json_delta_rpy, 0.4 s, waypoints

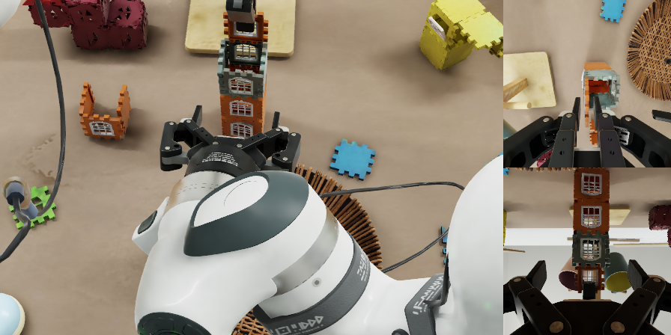R 482 37 152, 91 -8 -40, 9 100 -1, 87. L 594 32 195, -2 0 -100, -100 9 2, 19. Camera -7 2 867, 50 2 -86, 4 -100 0

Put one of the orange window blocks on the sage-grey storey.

{"right": {"position": {"x": 46.0, "y": 2.5, "z": -23.1}, "rotation": {"roll": 0.6, "pitch": 0.4, "yaw": 0.5}}, "left": {"position": {"x": 0.0, "y": 0.0, "z": 0.1}, "grip": 0.23}}
